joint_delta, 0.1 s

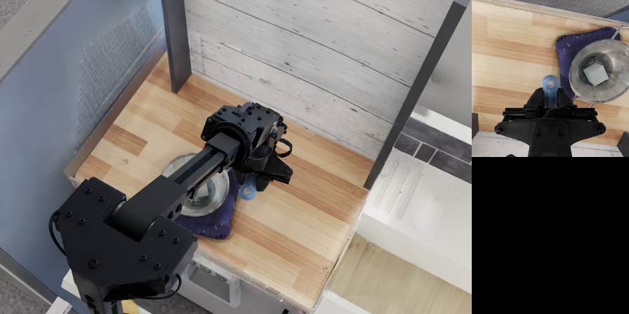R joints -1 11 25 3 55 -12, 293 -6 61, -2 1 -100, -16 99 2, 16. Camera -7 -147 819, 38 21 -90, 49 -87 0

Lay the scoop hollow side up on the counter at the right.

R437495536495467499484
